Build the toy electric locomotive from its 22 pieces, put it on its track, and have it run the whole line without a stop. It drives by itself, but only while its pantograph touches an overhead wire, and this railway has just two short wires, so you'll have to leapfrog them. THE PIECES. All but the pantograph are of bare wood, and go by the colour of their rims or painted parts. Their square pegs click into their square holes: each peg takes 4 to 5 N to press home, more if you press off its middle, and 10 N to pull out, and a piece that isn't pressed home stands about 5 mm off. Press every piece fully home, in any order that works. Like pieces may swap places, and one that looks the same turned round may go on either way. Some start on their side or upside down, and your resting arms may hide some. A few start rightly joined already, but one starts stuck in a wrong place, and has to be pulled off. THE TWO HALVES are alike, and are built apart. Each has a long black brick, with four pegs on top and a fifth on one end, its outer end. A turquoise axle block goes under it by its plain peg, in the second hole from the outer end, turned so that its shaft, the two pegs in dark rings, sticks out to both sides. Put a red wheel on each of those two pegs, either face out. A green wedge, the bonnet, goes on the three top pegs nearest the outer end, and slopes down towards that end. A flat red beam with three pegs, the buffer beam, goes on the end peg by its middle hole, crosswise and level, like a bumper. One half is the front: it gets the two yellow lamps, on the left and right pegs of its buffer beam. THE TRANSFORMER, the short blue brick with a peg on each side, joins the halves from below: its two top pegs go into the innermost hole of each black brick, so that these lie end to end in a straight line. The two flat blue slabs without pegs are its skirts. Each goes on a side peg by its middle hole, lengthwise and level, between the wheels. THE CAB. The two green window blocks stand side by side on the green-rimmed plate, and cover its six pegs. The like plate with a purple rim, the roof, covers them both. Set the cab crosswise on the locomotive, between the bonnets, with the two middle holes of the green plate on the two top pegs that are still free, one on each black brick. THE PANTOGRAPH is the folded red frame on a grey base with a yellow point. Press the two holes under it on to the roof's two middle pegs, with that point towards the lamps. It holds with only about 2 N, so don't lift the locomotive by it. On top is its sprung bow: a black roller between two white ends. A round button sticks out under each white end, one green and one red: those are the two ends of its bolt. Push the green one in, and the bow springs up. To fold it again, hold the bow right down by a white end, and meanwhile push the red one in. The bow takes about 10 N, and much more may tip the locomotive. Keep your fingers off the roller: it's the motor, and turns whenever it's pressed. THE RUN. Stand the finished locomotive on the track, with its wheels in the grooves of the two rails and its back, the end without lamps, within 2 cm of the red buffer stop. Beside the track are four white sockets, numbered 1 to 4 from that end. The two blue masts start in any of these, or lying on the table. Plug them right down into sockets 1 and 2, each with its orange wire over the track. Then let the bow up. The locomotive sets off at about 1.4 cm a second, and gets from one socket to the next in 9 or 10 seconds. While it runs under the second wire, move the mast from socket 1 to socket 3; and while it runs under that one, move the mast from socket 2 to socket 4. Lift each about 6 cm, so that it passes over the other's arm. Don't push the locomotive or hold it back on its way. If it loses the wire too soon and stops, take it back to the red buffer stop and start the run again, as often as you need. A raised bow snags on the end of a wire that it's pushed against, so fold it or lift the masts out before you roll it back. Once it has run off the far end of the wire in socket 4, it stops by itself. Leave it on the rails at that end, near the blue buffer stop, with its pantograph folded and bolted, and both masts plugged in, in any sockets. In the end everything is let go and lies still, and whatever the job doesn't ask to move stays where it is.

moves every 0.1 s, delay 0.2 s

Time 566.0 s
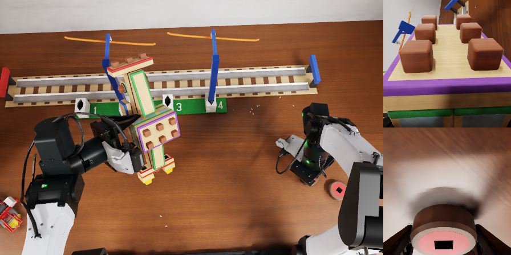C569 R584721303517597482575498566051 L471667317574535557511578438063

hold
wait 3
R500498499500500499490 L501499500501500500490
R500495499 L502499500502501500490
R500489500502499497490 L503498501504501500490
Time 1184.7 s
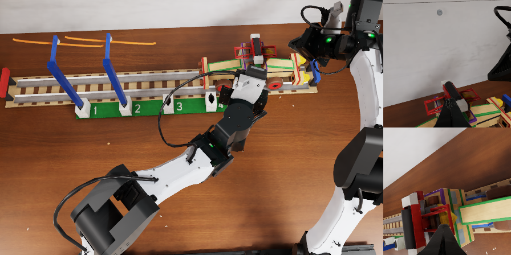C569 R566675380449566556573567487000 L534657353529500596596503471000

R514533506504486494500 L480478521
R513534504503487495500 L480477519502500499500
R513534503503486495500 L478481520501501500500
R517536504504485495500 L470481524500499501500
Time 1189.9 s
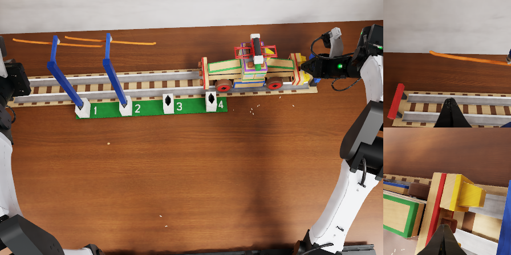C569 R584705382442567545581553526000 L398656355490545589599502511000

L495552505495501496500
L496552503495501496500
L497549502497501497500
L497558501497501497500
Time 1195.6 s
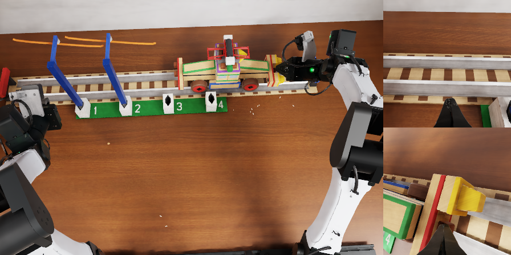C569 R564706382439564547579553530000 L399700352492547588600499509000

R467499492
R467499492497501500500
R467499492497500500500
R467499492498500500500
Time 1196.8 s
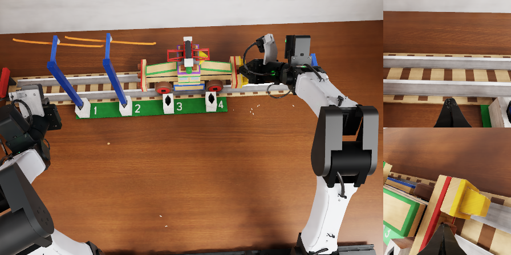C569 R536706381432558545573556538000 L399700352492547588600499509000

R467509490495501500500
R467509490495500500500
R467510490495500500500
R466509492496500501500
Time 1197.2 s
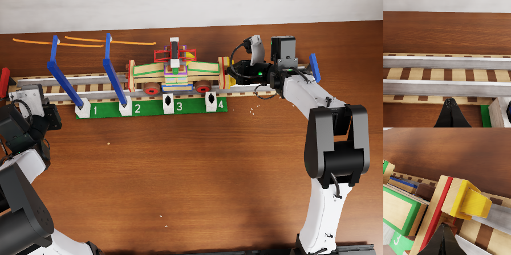C569 R527706380431556545572557539000 L399700352492547588600499509000

R465508492497500501500
R464506494497499502500
R465504497498500502500
R466502500499500502500
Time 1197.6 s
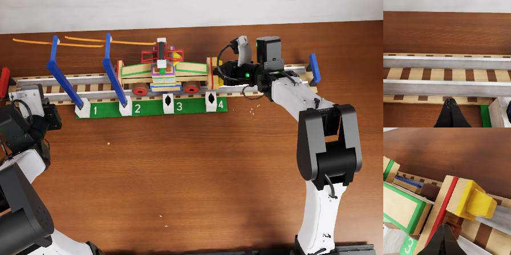C569 R517705380429554544570558542000 L399700352492547588600499509000

R465501501499500502500
R465501501
R464501501499500501500
R465501501499500501500
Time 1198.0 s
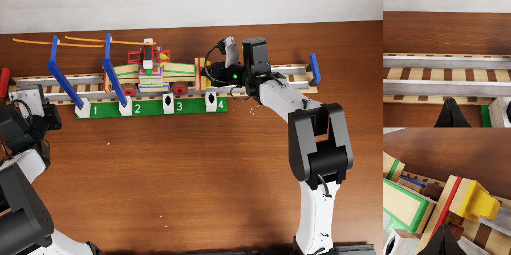C569 R508705379426551543567560544000 L399700352492547588600499509000

R465501501500500502500
R465501501
R465501501499501501500
R465501501
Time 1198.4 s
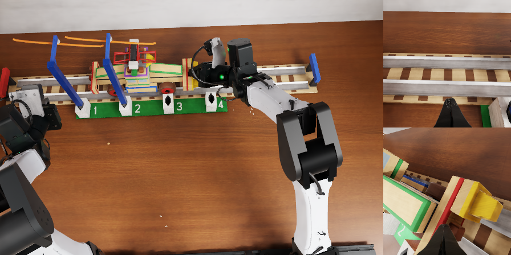C569 R498705379423549542564561547000 L399700352492547588600499509000

R465501501499502501500
R465502500
R466503500498502499500
R466503500498503499500
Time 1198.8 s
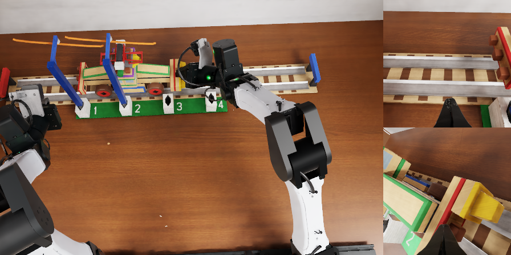C569 R489705378422547541562562548000 L399700352492547588600499509000

R466503500498503499500
R466503499498503499500
R465503499498503499500
R466503499498503498500
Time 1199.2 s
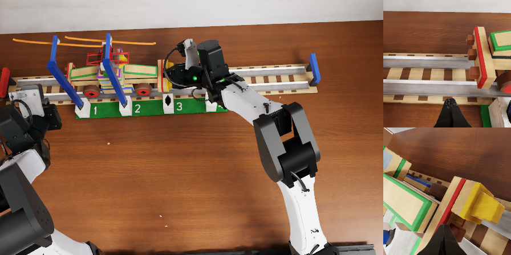C569 R479705378421547540562562548000 L399700352492547588600499509000

R466503499498503498500
R475503500498503499500
R477503500499503499500
R478503500498503499500
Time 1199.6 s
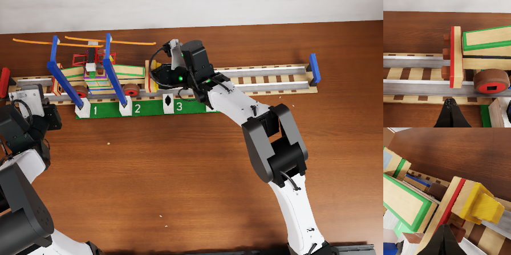C569 R470705377422548540562562548000 L399700352492547588600499509000

R477503499499503499500
R480502498499503499500
R482502498499503499500
R482502498
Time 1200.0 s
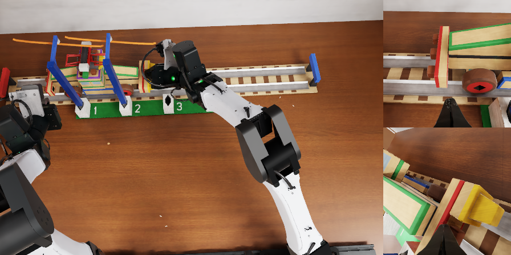C569 R466705378422548540562562547000 L399700352492547588600499509000

R482502498
R484502498
R488503498
R492505498498501499500
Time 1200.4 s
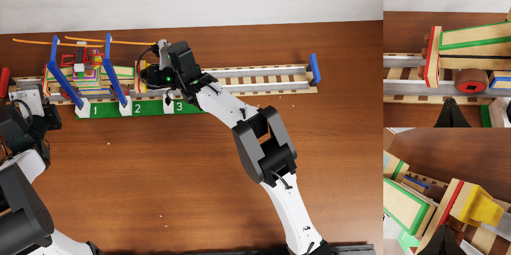C569 R463705378422548541563562547000 L399700352492547588600499509000

R493503498
R493501498
R493501498
R493501498
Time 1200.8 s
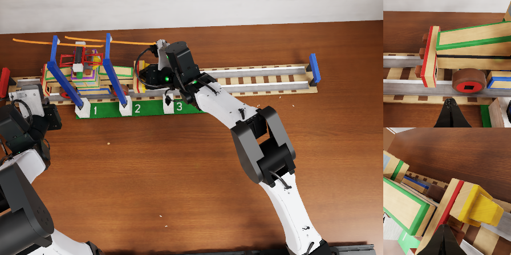C569 R462705378422548541563562547000 L399700352492547588600499509000

R492501498
R492501498
R493501498
R493501498
R492501498
R493501498
R492501498
R492501498
R493501498
R492501498
R492501498
R499500500500500500500 L500502502
R506498501 L501503505
R512497501 L501506511
R515496498 L500506516
R524493498 L498505523
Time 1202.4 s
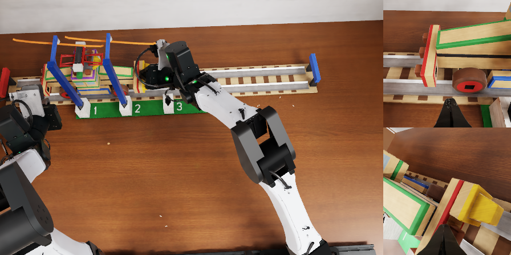C569 R462706378422548540563562547000 L399701353493547588600499509000

R532489499 L497500531502499502500
R536476498 L497497532503499503500
R537461497504500500500 L496498530503499502500
R527455498506499501500 L496497523503499502500
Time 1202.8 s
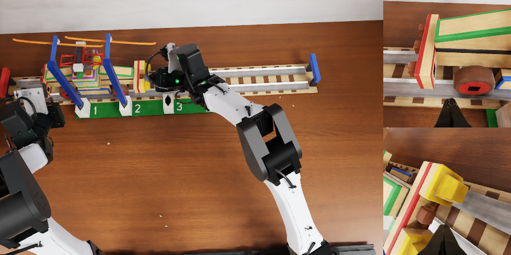C569 R471711377423551538564563544000 L399706357493549587600498509000

R526451497507499502500 L495495519502499502500
R529455492506499502500 L495493516
R534460489504499501500 L494492516502500502500
R537460489505499501500 L494493513
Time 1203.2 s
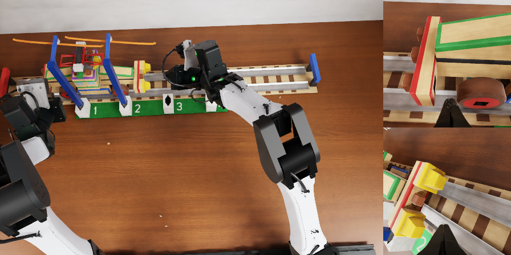C569 R481705375423551538564563544000 L397709362492549587599498510000

R537459488506499502500 L493494510
R535461486506499502500 L493492509
R536465484506500502500 L489492508
R537469484506500502500 L486491508502501502500
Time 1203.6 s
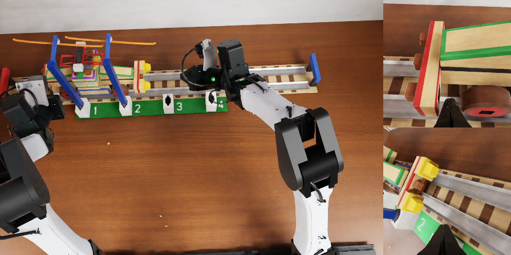C569 R494700372423551539564564543000 L396709364492549587599498510000

R537472485506501503500 L485492507502501502500
R537474486507501504500 L482492506502500503500
R538477485508502504500 L481492506502501503500
R536479484508502503500 L480492506502501503500
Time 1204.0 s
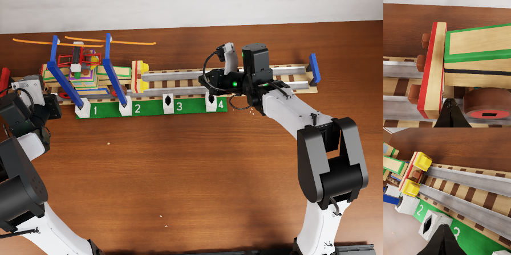C569 R508696367423549541564564543000 L393709364493549587599497510000

R536481483508502503500 L480492506502501503500
R535483482509502504500 L481492506502501503500
R535484481509502504500 L482492506501501503500
R534486478508503503500 L481492506501501503500
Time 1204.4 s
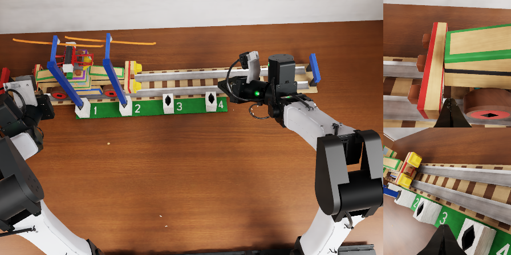C569 R521696362423545546563565543000 L388709364492548587599497511000

R532487476509503503500 L481492506502502503500
R530487475509502503500 L480492506502502503500
R530490475508502502500 L480492506502502503500
R528492476508502502500 L481491506502501503500
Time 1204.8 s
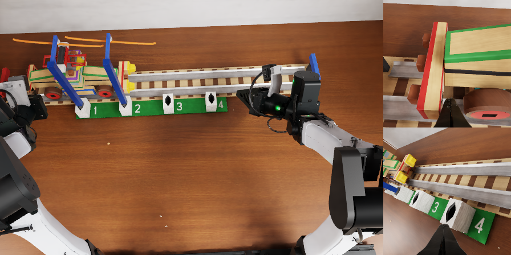C569 R534696355424539552563565543000 L383709363492549587599497511000

R523492479508501501500 L484491506502501503500
R518495486506500500500 L485492506501501503500
R515497493506499500500 L486492506501502503500
R513497497506499499500 L486492506501502503500
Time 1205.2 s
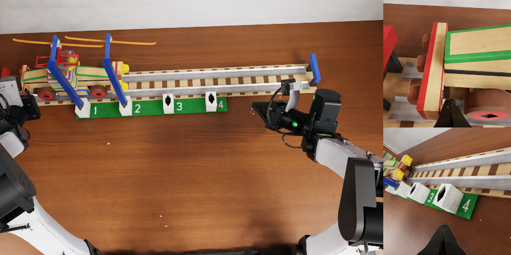C569 R543698347425535556563565543000 L379709363492548587599496511000

R511500497504499499500 L487492505502501503500
R508503497 L488492505502501503500
R507505498 L489492506502501503500
R506506498 L488492506502501504500
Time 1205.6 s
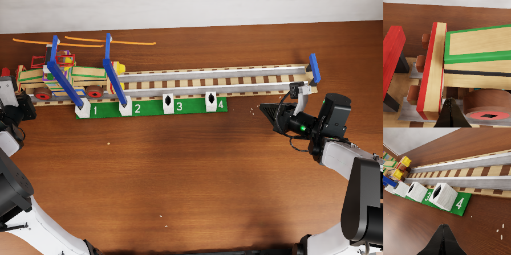C569 R548698346425532558563563546000 L376709363493549587599496511000

R505505499 L488492506501501504500
R503503499 L488492505501501503500
L487492505501501503500
L488492505502501503500
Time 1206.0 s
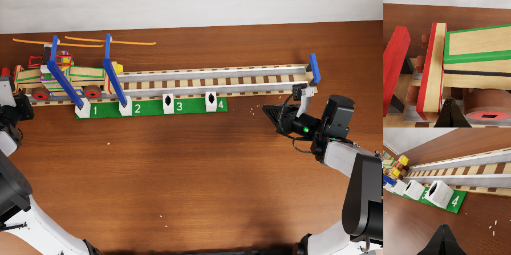C569 R550699346425532558563562547000 L374709363493549587599497510000

L491492505502501503500
L493492506502501503500
L495491507502501503500
L495491507502501503500
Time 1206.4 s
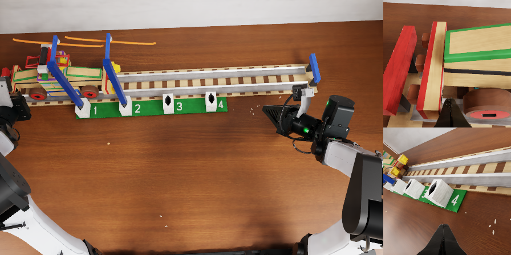C569 R550700346425532558563562547000 L372709363493549587599496511000

L495491507502501503500
L495491507502501503500
L495491507502501503500
L496493505501501503500
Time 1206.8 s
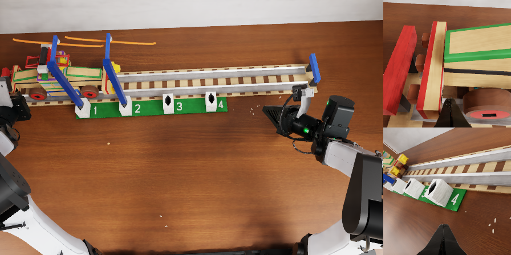C569 R550700346425532557563562547000 L372709363493549587599496511000

L497495503
hold
hold
hold
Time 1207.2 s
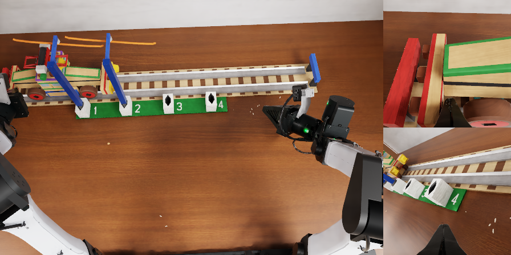C569 R550700346425532557563562547000 L371707364492547588600499510000

L499501500
L498501500500499501500
L497500500
L496501499500498501500
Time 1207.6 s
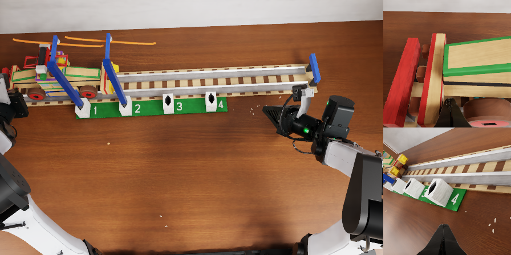C569 R550700346425532557563562547000 L371707364492547588600499509000

L496501500
L496501499
L496501500
L496501499
L496501499
L496501499
L496500499
L496500500
L496501499
L497500499
L497500500
L497500500
L497500500
L497500500
L497500500
L498500500
L498500499
L498500499
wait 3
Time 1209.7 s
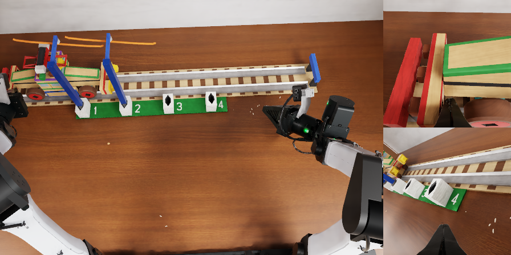C569 R550700346425532557563562547000 L370707365491547588599500510000

hold
hold
hold
hold
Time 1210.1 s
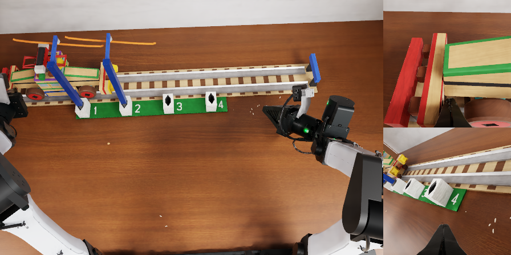C569 R550700346425532557563562547000 L370707364490547588599500511000

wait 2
L504499499
L506498497
L509495492
L511493486
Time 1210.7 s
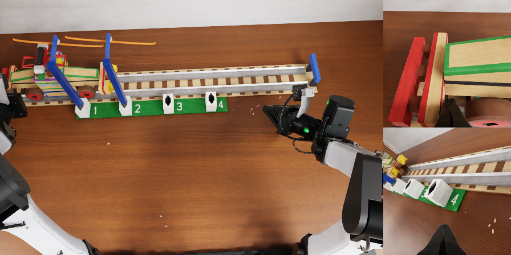C569 R550700346425532558563562547000 L370707364490547588599500511000

L512488478
L509476475
L509468476503501502500
L513469478504504502500
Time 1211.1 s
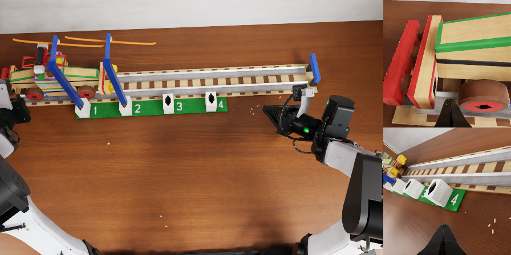C569 R550700346425532558563562547000 L371709360490549586599499512000

L519475485505507500500
L523479491506509499500
L529476494509513499500
L534471494511515499500
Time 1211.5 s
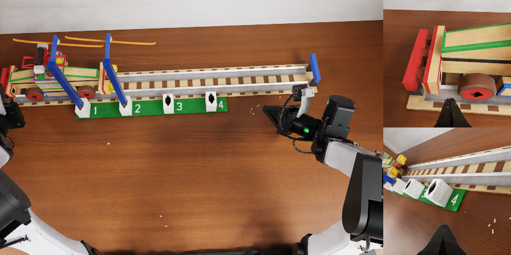C569 R550700346425532558563562547000 L372702354490546588599499512000

L541465491513519499500
L547461489515522498500
L549462486515523498500
L550465484513523498500
